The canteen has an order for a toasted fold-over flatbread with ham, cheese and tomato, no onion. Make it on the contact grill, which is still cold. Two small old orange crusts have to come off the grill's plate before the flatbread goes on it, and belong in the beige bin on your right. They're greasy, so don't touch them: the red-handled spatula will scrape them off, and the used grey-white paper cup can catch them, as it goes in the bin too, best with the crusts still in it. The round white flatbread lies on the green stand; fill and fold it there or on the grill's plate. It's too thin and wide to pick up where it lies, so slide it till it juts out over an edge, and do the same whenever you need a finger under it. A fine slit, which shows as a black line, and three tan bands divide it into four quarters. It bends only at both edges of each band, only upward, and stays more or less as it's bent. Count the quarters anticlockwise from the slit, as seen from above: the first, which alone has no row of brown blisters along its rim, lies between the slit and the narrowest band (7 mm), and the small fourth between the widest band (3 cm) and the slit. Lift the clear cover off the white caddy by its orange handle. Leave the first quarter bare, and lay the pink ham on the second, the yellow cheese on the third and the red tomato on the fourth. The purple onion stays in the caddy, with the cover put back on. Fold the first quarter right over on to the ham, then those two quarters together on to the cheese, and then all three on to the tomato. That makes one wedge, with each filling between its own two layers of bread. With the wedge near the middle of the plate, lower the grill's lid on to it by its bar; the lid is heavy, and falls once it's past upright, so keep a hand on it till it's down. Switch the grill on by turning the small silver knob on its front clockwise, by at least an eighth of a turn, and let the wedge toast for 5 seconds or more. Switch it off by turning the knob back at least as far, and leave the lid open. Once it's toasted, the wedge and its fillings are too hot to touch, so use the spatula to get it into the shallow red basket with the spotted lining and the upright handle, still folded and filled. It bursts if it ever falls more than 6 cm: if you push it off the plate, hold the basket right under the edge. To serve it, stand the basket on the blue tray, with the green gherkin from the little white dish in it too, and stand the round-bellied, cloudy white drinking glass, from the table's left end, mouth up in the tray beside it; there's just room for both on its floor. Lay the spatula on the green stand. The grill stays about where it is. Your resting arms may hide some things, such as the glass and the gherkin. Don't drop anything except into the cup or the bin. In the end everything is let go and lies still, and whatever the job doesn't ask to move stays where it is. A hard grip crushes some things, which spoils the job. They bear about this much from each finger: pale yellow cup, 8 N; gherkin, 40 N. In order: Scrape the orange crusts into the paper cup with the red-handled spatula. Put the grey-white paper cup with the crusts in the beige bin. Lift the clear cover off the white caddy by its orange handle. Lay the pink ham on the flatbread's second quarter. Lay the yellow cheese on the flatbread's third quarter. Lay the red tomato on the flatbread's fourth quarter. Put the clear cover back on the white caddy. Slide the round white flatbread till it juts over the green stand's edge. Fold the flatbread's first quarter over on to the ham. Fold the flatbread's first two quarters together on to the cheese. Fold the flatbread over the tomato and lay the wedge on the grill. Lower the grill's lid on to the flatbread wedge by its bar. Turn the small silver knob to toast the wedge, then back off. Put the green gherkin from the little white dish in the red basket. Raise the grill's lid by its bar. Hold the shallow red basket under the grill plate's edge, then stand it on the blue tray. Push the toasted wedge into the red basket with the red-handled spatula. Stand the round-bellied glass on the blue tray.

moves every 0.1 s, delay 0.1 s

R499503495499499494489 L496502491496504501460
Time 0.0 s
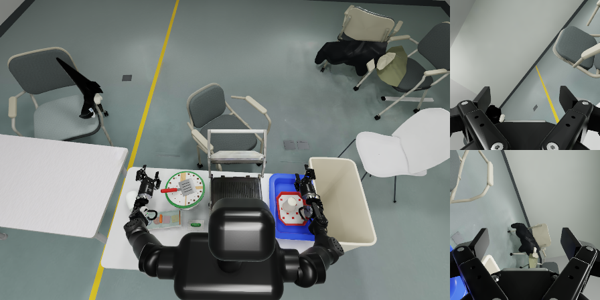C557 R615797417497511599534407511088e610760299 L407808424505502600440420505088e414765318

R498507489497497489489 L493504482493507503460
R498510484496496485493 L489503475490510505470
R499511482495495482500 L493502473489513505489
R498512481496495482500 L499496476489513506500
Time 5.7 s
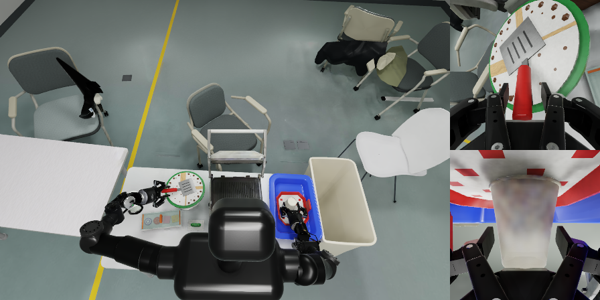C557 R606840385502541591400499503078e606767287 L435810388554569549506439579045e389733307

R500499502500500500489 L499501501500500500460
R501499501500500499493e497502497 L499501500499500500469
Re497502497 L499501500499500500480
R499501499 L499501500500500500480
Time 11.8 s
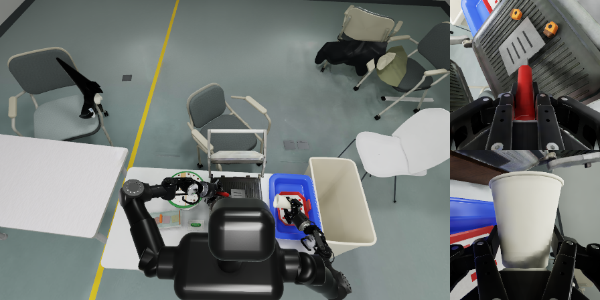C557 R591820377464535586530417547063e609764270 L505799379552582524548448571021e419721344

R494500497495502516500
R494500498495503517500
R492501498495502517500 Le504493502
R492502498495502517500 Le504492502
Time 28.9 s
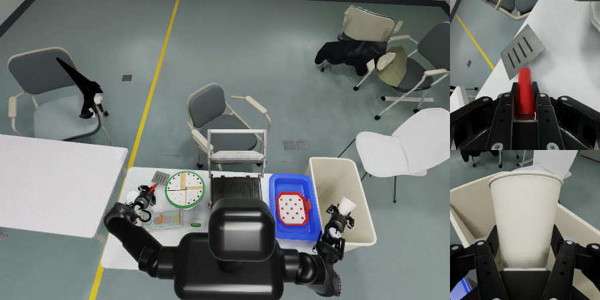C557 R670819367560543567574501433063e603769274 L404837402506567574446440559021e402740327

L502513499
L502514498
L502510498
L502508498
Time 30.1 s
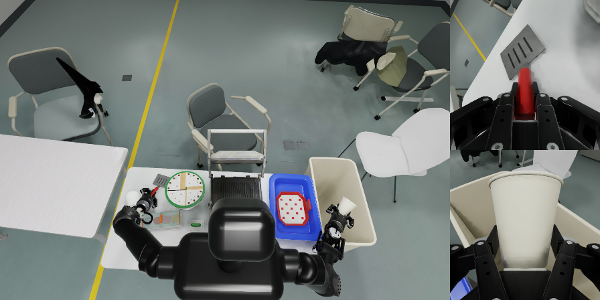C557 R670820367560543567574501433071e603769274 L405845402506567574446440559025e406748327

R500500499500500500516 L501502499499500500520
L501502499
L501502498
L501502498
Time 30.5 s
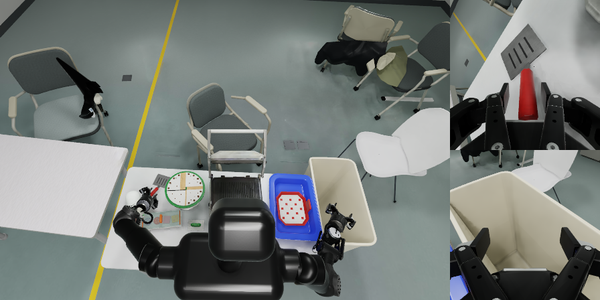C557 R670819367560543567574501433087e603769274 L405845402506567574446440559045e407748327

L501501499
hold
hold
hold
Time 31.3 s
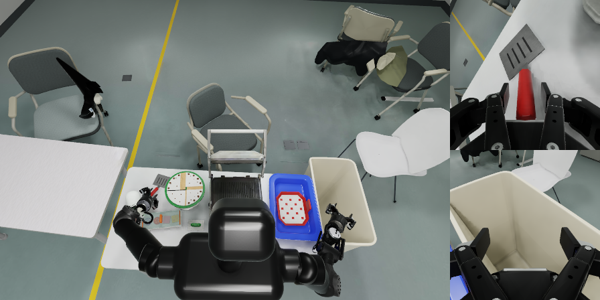C557 R670820367560543567574501433087e603769274 L405845401506567574446440559045e405746326

L499486489
L499472478
L497470475497503500521
L499477474492507499521
L503490477489510498513
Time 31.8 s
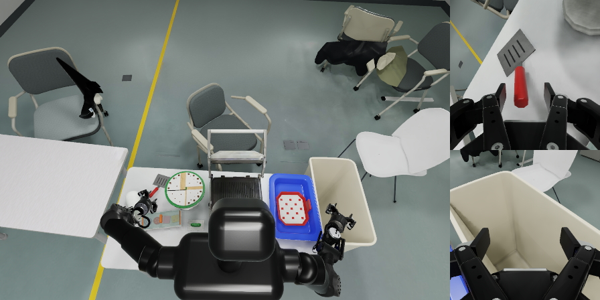C557 R670820367560543567574501433087e603769274 L407837390512573567449446567064e399736324

L504498482488510498500
L508501481487511499500
L508499480487511499500
L510498478487511499500
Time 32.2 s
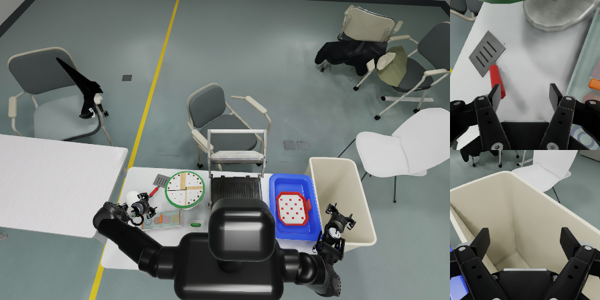C557 R670820367560543567574501433087e603769274 L410838380523585548461463584065e397728323

L510498478487511499500
L510498478487511499500
L509497480488510499500
L505497490493506500500
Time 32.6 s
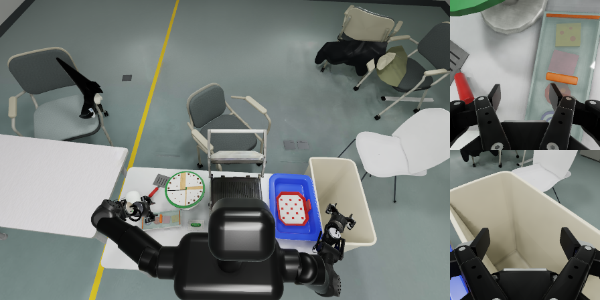C557 R670820367560543567574501433087e603769274 L415837369530592525475482595065e397725324

L503497493495505500500
L505498489493506500500
L505498490493505500500
L504498493495504500500
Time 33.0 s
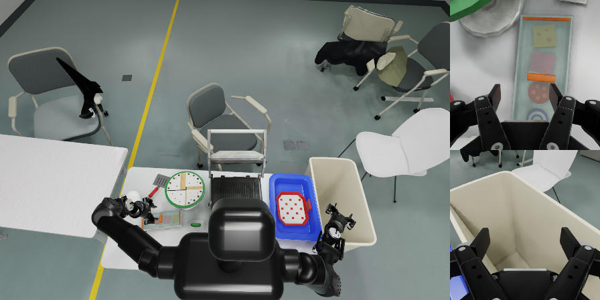C557 R670820367560543567574501433087e603769274 L416836364532594514482491598065e398723325

L501499496497503500500
L501499496498502500500
L501499496497502500500
L502499495497502500500
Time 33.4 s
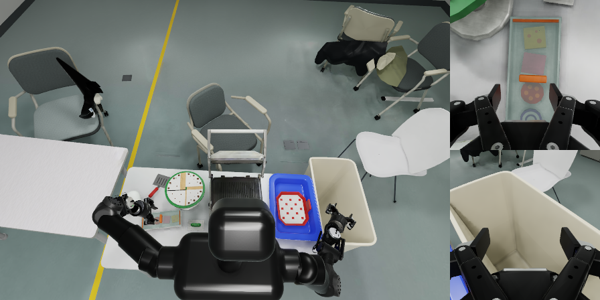C557 R670820367560543567574501433087e603769274 L417836362533594508486496599065e398723326

L502499497498502500500
L502499495497503500500
L502499495497503500500
hold
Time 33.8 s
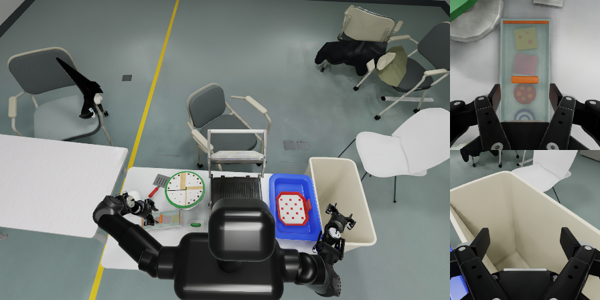C557 R670820367560543567574501433087e603769274 L418835360533594503489500599065e399722327

Le503499505
Le503499504
L501499505
L501500504
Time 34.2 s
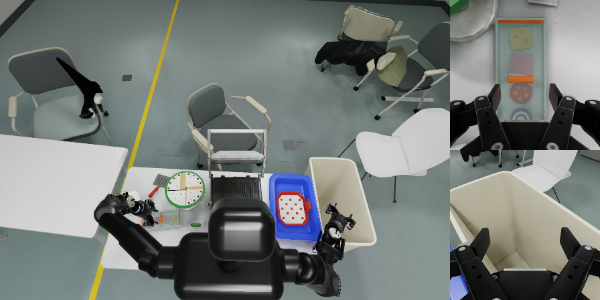C557 R670820367560543567574501433087e603769274 L418835359533595502490502599065e399722327

L500500504
hold
hold
hold
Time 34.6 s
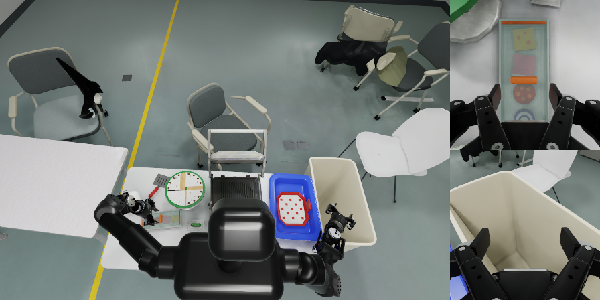C557 R670820367560543567574501433087e603769274 L418835360533594503489500599066e400723328

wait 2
L502507500
L505514501
L505511499
L505510499
L504510501
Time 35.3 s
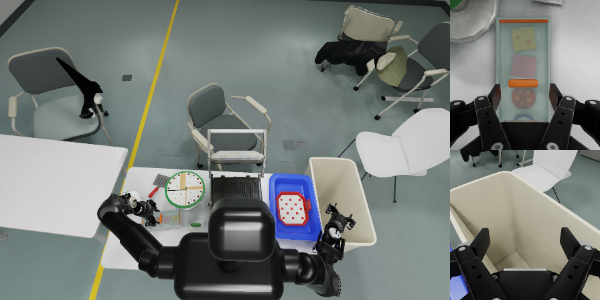C557 R670820367560543567574501433087e603769274 L419840360532595503489500599066e401725329

L505510500
L503506500
L502505500e506503507
L502505501e507503507
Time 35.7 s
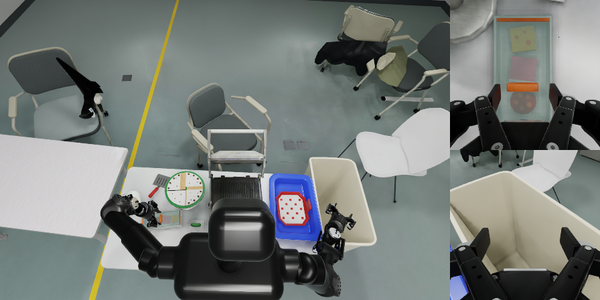C557 R670820367560543567574501433087e603769274 L420843359532595503489501599066e403728331

L504505503
L504505502
L503506500
L503505501
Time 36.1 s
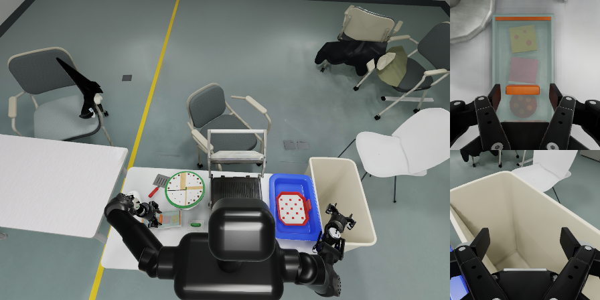C557 R670820367560543567574501433087e603769274 L421845360532595503489501599066e404729332

L502503501
L501501500500500500460
L500500501500499500460
L500500500500499500460
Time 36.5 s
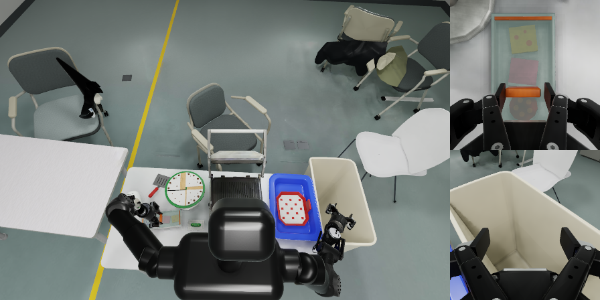C557 R670820367560543567574501433087e603769274 L421846360532595503489500599045e405730333

L500500499499500500460
L500500499499500500460
L500500499500500500460
hold
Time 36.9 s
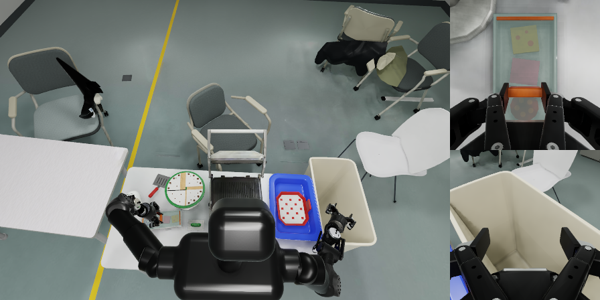C557 R670820367560543567574501433087e603769274 L421846360532595503489500599045e405730333

hold
hold
hold
L500496500
L500491500
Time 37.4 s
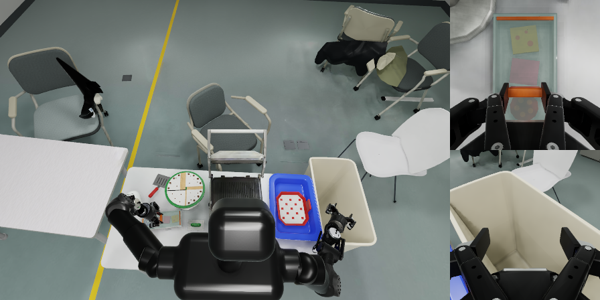C557 R670820367560543567574501433087e603769274 L422846360532595503489501599045e404729332

L496480498500497500490
L491472495500493500490
L483480490501486500490
L478492486501481500490
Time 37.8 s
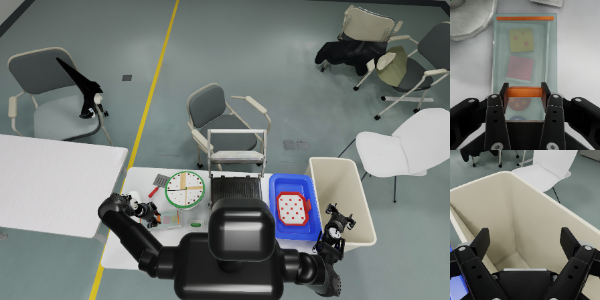C557 R670820367560543567574501433087e603769274 L419838357532595506479501598045e400723328

L475499481501480500490
L475500480501480500490
L474500479500479500490
L474500480500479500490
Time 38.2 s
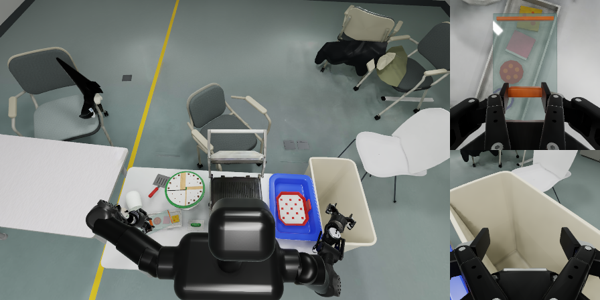C557 R670820367560543567574501433087e603769274 L409838350529594515451501587045e394720319

L474501481500480500490
L474501482500480500490
L473501484500480500490
L473501486500480500490
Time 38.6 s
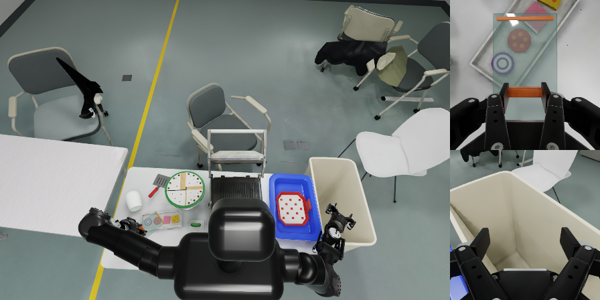C557 R670820367560543567574501433087e603769274 L399838342524594523428502569045e391719313

L472502489500480501490
L471502491500480501490
L470502493501480501490
L470502494500481501490
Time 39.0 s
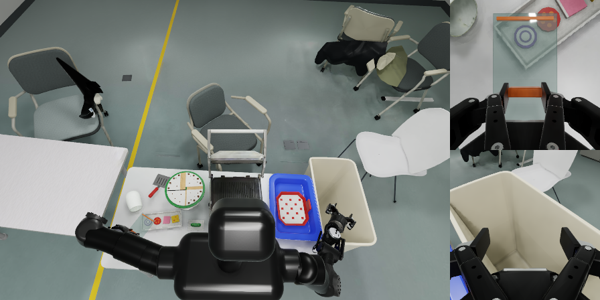C557 R670820367560543567574501433087e603769274 L387839340516594529411501545045e389720309

L471503494500481500490
L471503495500481500490
L475507495500483500490
L480509497500486500490
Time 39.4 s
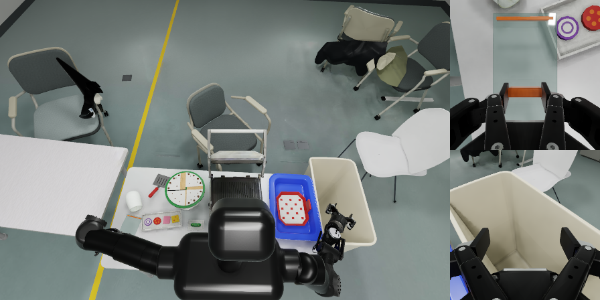C557 R670820367560543567574501433087e603769274 L375841338507594532402501518045e389722308

L489507497499493500490
L495509498499498500490
L498512501501498500490
L499512501
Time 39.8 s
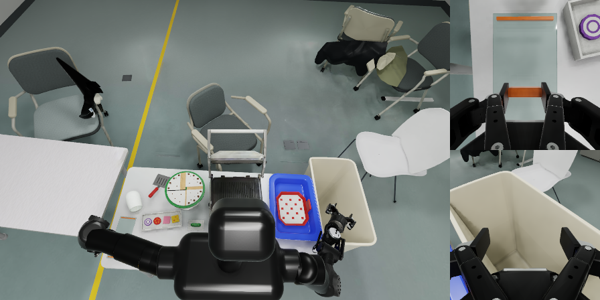C557 R670820367560543567574501433087e603769274 L372844338504594533401501510045e389726309

L500507500
L501505501
L501506502
L501506502
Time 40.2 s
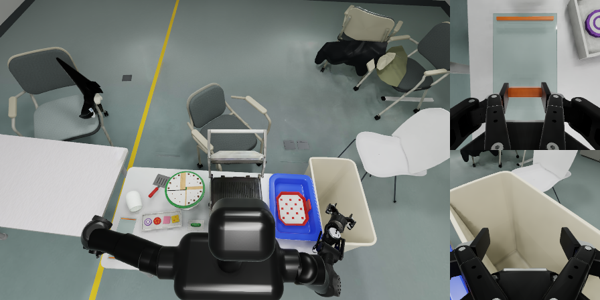C557 R670820367560543567574501433087e603769274 L372847337504595532400500510045e390729310

L501506502
L500506502
L500506502
L501504502
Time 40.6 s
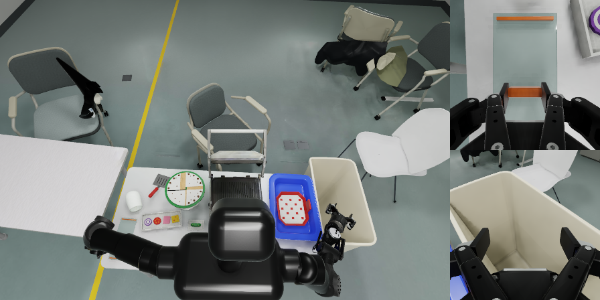C557 R670820367560543567574501433087e603769274 L371850337504595532400500510045e391732310

L501501502500500500522
L500500502500500500522
L500500502501500500519
hold
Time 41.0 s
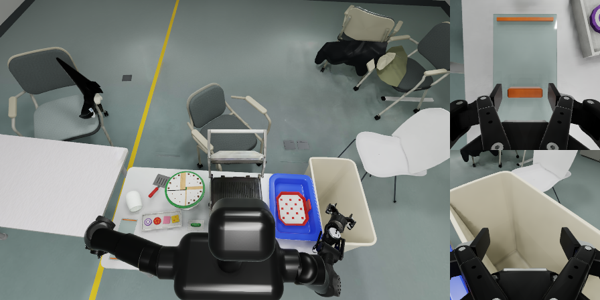C557 R670820367560543567574501433087e603769274 L372850337504595532400501510065e391733311

L500499502
L500499502
hold
hold
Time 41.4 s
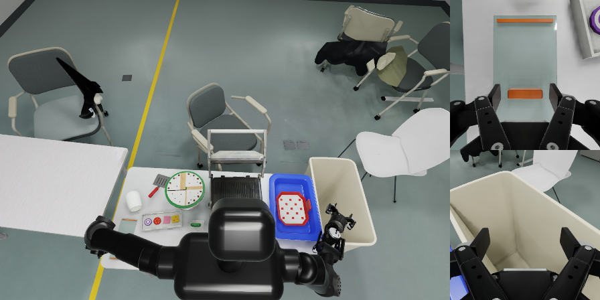C557 R670820367560543567574501433087e603769274 L372850338504594533401501510065e390731310

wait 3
L502483497500501500500
L503465494500503500500
L509472504501509501489
L518487514503515501489
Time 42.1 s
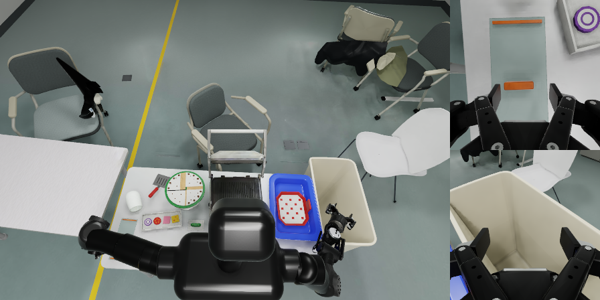C557 R670820367560543567574501433087e603769274 L374842336506595531402501518062e389725309

L526499518502518500493
L526504516501518501500
L528505517501518501500
L529504516501519500500
